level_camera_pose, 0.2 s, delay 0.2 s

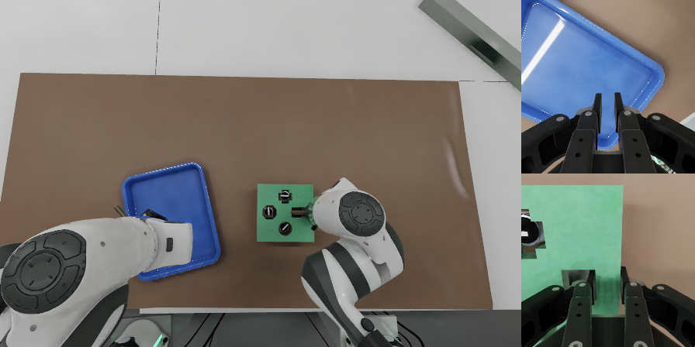R 166 690 -12, 0 100 0, 100 0 -1, 27. L -190 561 -58, 1 100 0, 70 -1 -71, 16. Camera 751, 2 99 15, 100 -2 0
R541673247500600500600500499027 L453640236501600500570499429016

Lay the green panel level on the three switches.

R541674248500600500600500499040
